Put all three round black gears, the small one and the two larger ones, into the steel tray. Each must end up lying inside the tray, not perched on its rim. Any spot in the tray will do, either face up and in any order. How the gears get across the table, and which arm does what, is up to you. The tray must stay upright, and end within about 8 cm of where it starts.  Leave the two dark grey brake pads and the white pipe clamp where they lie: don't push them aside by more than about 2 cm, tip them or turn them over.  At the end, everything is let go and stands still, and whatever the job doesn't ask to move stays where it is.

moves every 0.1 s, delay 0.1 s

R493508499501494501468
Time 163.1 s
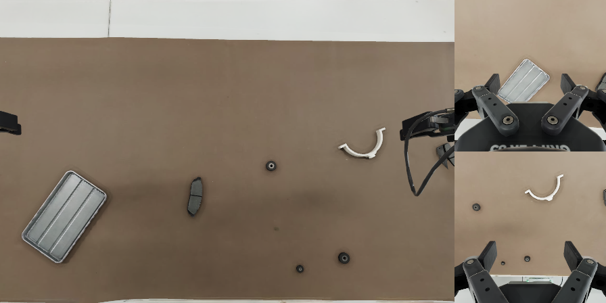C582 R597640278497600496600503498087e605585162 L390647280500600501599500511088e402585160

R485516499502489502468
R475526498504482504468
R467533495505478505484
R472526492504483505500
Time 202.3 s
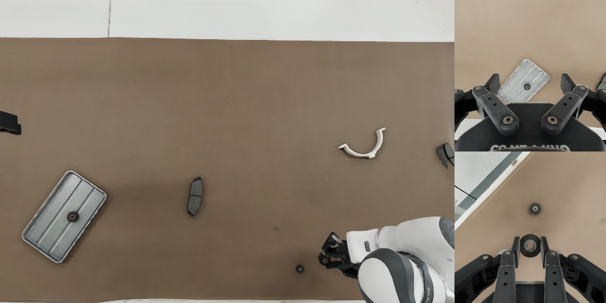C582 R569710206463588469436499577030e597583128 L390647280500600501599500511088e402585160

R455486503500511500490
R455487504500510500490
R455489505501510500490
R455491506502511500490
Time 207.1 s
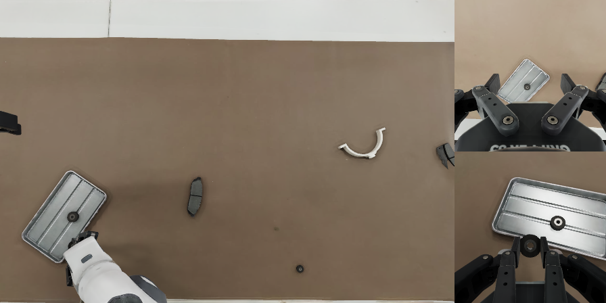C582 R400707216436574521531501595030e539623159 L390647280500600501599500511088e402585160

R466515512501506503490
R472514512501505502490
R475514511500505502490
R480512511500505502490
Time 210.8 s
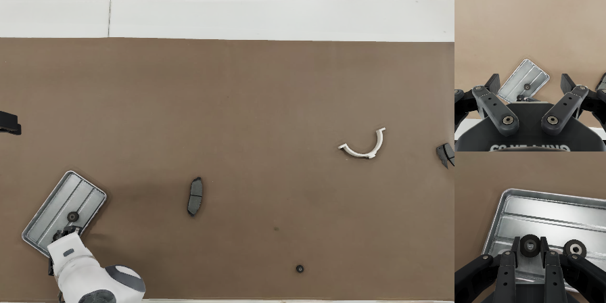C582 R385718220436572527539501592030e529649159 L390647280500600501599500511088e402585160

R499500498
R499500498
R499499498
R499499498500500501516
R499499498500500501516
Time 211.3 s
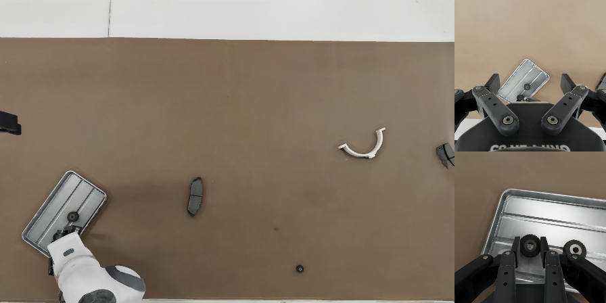C582 R384718220436572527539501592030e529649159 L390647280500600501599500511088e402585160

R501492498500500501516
R503485498500500501512
R511479497500498500500
R520475496500497500500
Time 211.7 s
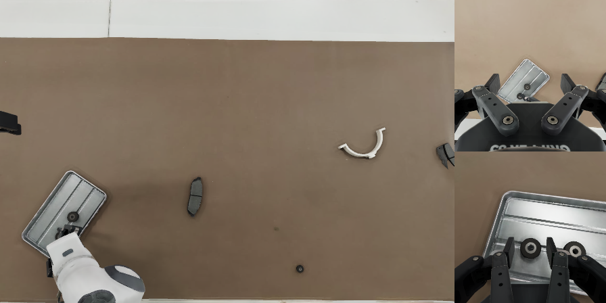C582 R384717220435571527539501592046e529648159 L390647280500600501599500511088e402585160

R534475493500494498500
R547477489500491497500
R547482486499491496500
R554485482499489495500
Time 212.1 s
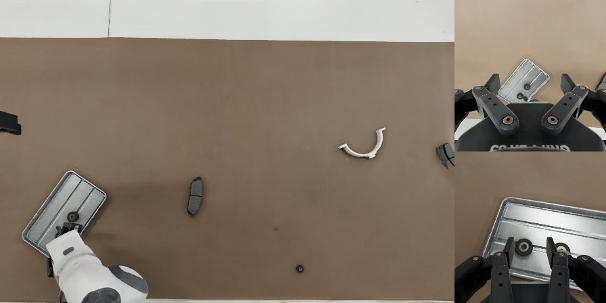C582 R389710222434571525535500594046e532638160 L390647280500600501599500511088e402585160

R558487479499488495500
R559489478500488496500
R563490478500488496500
R565491477500488496500
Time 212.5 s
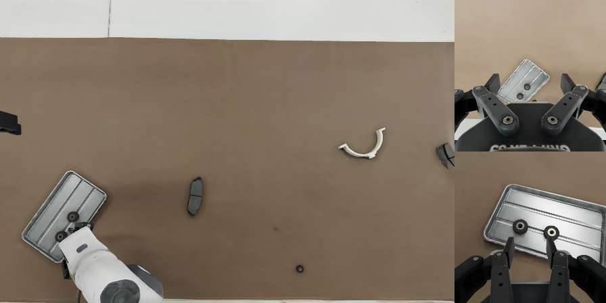C582 R400706221434573518526499597046e540624164 L390647280500600501599500511088e402585160

R565492477500488496500
R566493477501488496500
R566494477501487496500
R564495478501488497500e550459509
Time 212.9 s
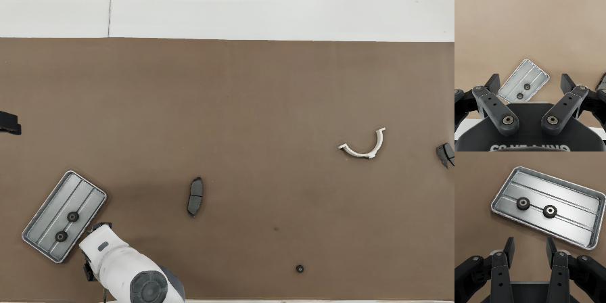C582 R414704219435575511515498599046e550612170 L390647280500600501599500511088e402585160

R565496478501488497500e550462508
R566496478502488496500
R564497479503488496500
R565499477503488496500
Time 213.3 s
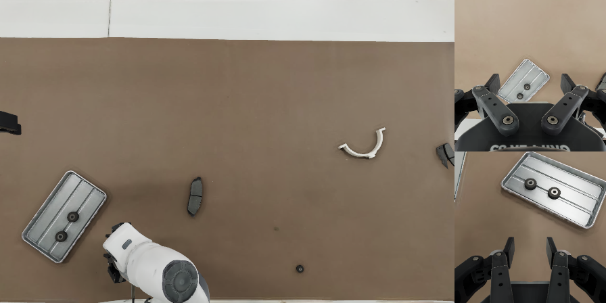C582 R428702217435576504504498600046e562604174 L390647280500600501599500511088e402585160

R565500475502487495500
R564500475502487495500
R565501477502487495500
R566501477502487495500
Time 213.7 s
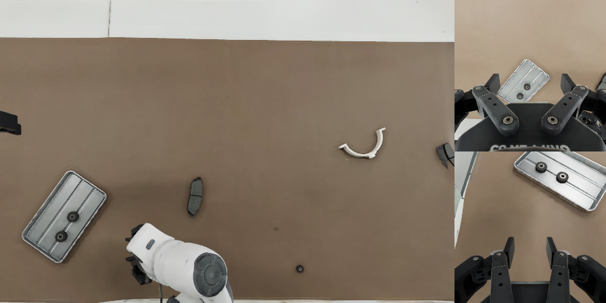C582 R442701215436577497492497600046e573598175 L390647280500600501599500511088e402585160

R564502478502488494500
R565503478503488494500
R565504478503488494500
R564504477503488495500
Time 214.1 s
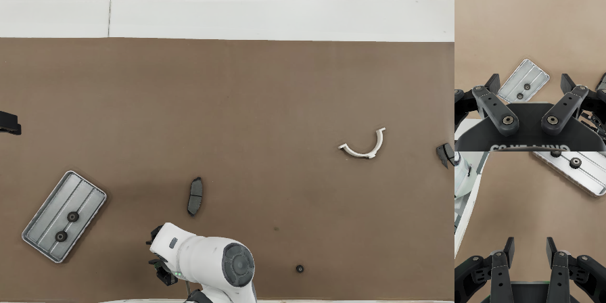C582 R456701213439579490481497598046e581592172 L390647280500600501599500511088e402585160

R565505478503488495500
R566505479503488495500
R564505480504489495500
R564505481504489495500
